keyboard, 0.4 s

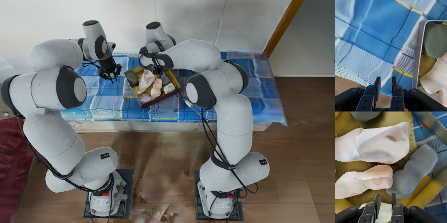R -52 968 785, 5 100 -1, 38 -1 92, 22. L -319 930 715, 7 99 -14, 89 0 45, 22. Camera 1238, -1 88 48, 100 1 0

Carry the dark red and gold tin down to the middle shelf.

R> d2 r4 s38 q16 l1 x1 L> x1
